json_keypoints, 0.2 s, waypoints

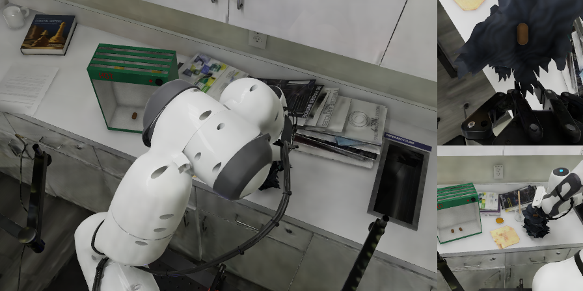R 589 -109 193, 22 -12 -97, 91 -33 25, 31. Camera -135 -285 1227, 52 28 -80, 47 -88 0
{"arm": {"points": [562.9, -95.0, 309.7, 566.0, -100.6, 187.3, 612.2, -117.4, 199.7]}}

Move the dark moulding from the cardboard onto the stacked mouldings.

{"arm": {"points": [555.9, -100.2, 293.8, 569.5, -112.3, 174.8, 587.3, -121.0, 179.4]}}
